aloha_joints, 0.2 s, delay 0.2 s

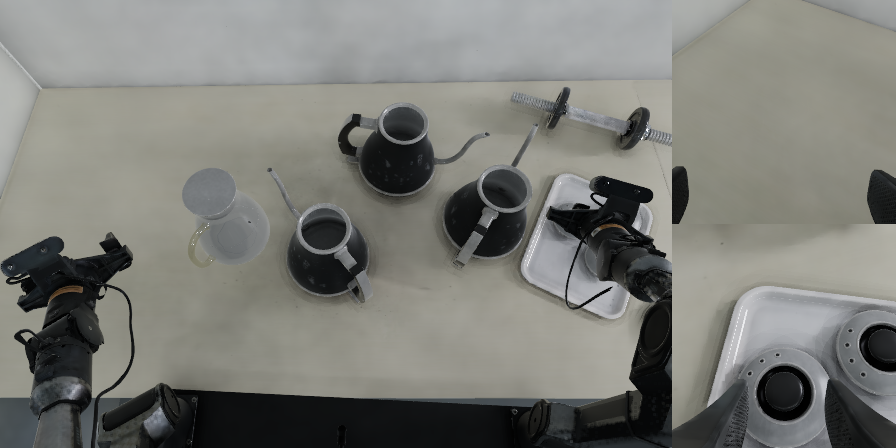R joints -19 97 -37 -11 -11 11, 368 -428 88, 65 -22 -72, -32 -95 0, 42. L joints 30 55 -19 -6 3 5, 238 441 180, 71 42 -57, 51 -86 0, 98. Camera 4 -2 869, 40 4 -92, 3 -100 -3
[0.520, 0.956, -0.324, -0.097, 0.055, 0.094, 0.99, -0.339, 1.697, -0.642, -0.187, -0.187, 0.193, 0.42]

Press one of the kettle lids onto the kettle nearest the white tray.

[0.520, 0.956, -0.324, -0.097, 0.055, 0.094, 0.99, -0.335, 1.729, -0.646, -0.146, -0.202, 0.169, 0.42]
